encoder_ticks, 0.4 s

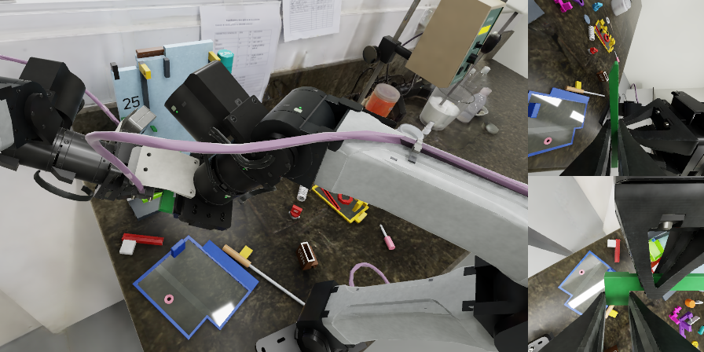R joints 36 65 61 -56 -3 -33, 219 -59 221, 37 34 -87, 90 -38 23, 23. L joints -24 98 76 -52 64 -3, 257 -50 231, -25 -87 -42, -36 -32 88, 6. Camera -34 6 597, 54 -41 -74, -41 -89 20
2459,2789,2743,1407,2014,1670,23,1772,3166,2915,1457,2772,2015,6

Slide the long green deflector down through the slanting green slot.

2459,2789,2744,1408,2014,1670,36,1772,3167,2919,1453,2770,2017,0
